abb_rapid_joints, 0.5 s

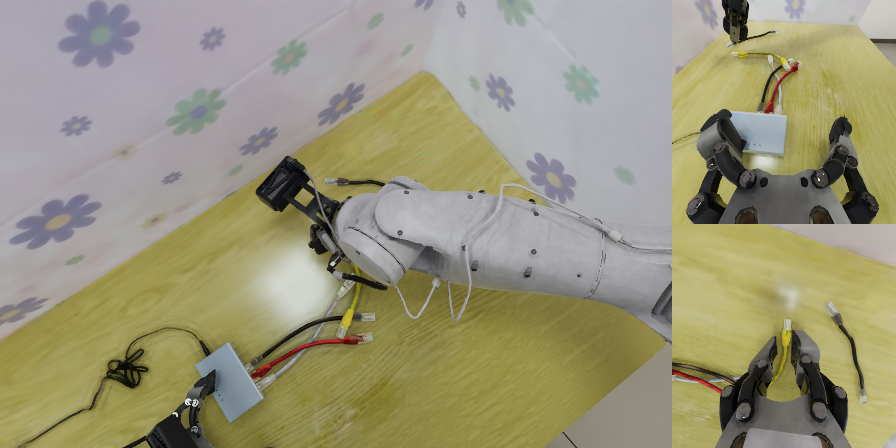R joints -34 -54 25 -81 -30 28 55, 533 -176 51, 44 11 -89, 23 -97 0, 19. L joints 38 -56 -2 -55 70 -40 48, 387 72 50, 4 -97 -23, -100 -4 1, 120. Camera 364 -76 758, 21 -16 -96, -63 -78 -1
T_ROB_R: MoveAbsJ [-34.5,-54.2,25.1,-81.2,-30.4,27.8,55.5], vmax, fine, tool0;
T_ROB_R: g_MoveTo 18.5;
T_ROB_L: MoveAbsJ [38.4,-56.3,-2.1,-54.7,70.2,-39.8,48.4], vmax, fine, tool0;
T_ROB_L: g_MoveTo 119.9;

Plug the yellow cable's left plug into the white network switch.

T_ROB_R: MoveAbsJ [-36.0,-53.7,25.4,-82.2,-30.4,30.3,54.6], vmax, fine, tool0;
T_ROB_R: g_MoveTo 19.1;
T_ROB_L: MoveAbsJ [38.8,-56.2,-1.3,-54.4,70.7,-39.8,46.9], vmax, fine, tool0;
T_ROB_L: g_MoveTo 120.2;
